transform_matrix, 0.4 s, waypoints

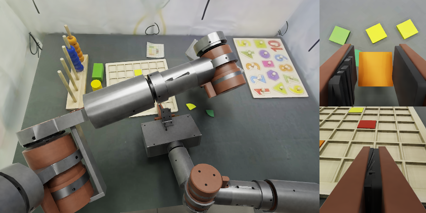R 470 91 28, 92 16 -37, 17 -99 0, 0. L 568 -86 91, 41 -41 -81, -70 -71 1, 25. Camera 205 163 564, 46 -12 -88, -8 -99 9
right matrix: 0.364 0.168 0.916 0.470 0.064 -0.986 0.155 0.091 0.929 0.002 -0.370 0.028; gripper: 0.000
left matrix: 0.579 -0.702 0.414 0.568 -0.567 -0.712 -0.415 -0.086 0.586 0.005 -0.810 0.091; gripper: 0.025

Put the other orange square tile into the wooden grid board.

right matrix: 0.376 0.167 0.911 0.469 0.070 -0.986 0.152 0.090 0.924 0.007 -0.382 0.026
left matrix: 0.717 -0.474 0.512 0.559 -0.380 -0.881 -0.283 -0.045 0.585 0.009 -0.811 0.148; gripper: 0.020
